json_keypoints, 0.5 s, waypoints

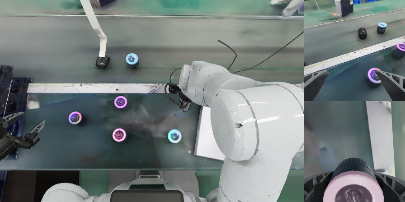R 377 -158 72, 4 -3 -100, 98 -20 4, 57. L 256 417 204, 76 -27 -59, -35 -94 -3, 79. Camera 150 -7 847, 27 0 -96, 1 -100 0
{"right": {"points": [372.6, -154.6, 191.4, 339.1, -150.7, 69.9, 414.9, -166.2, 73.2]}, "left": {"points": [165.3, 449.9, 274.6, 239.0, 371.3, 202.3, 273.9, 463.6, 205.0]}}

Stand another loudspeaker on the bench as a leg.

{"right": {"points": [361.6, -103.7, 167.4, 346.3, -103.3, 47.0, 382.5, -109.9, 48.0]}}
